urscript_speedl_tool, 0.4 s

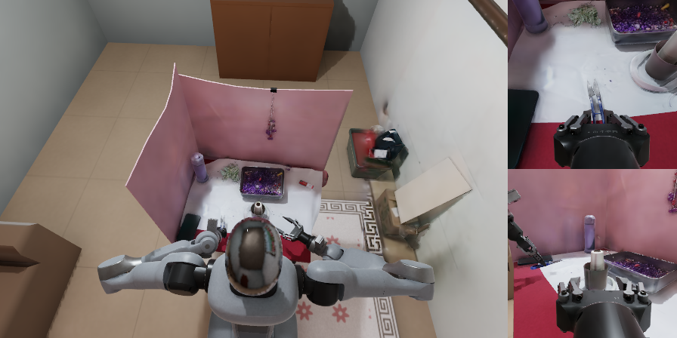R 136 1279 521, -76 18 62, 63 0 78, 67. L -160 1333 512, 11 83 54, 99 -2 -16, 23. Camera 1381, 0 83 55, 100 0 0

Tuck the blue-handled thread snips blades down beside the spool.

speedl(in_tool([0.000, 0.000, 0.000, 0.00, 0.00, 0.00]), a=5) # right
rq_move(84) # right
speedl(in_tool([0.079, 0.054, -0.044, -0.35, 0.36, 0.43]), a=5) # left
rq_move(255) # left
